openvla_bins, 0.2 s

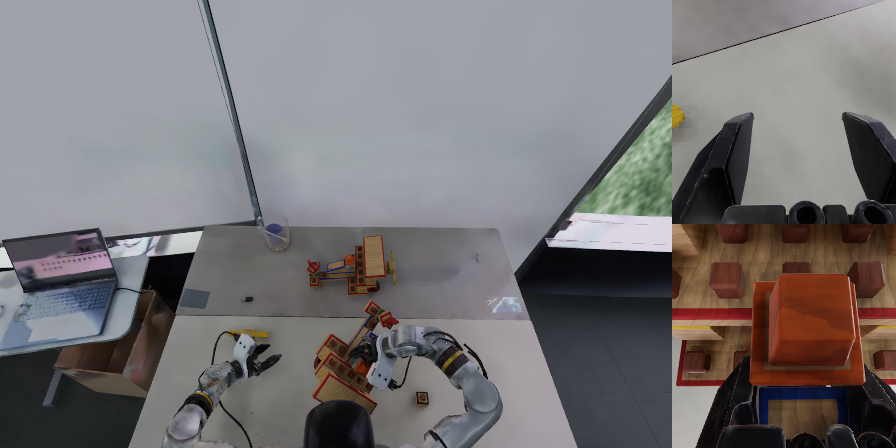R 53 340 890, -65 46 60, -72 -61 -33, 31. L -180 364 1000, 70 -15 70, 71 29 -64, 50. Camera 1086, -2 -65 -76

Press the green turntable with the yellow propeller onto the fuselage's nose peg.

128 128 128 128 128 128 0 105 128 141 124 86 113 154
